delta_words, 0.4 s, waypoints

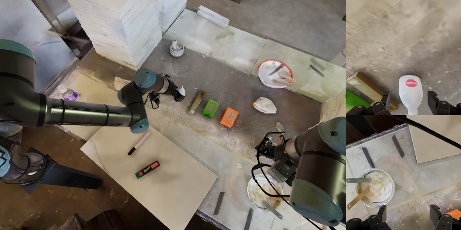R 319 634 105, 0 100 0, -64 0 76, 72. L 34 845 509, 48 83 28, -51 0 86, 64. Camera 907, 0 91 41, 100 0 0

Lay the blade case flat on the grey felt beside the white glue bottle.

R right 0 L left 5 up 15 near 14 tipnear 6 tipleft 10 close 15
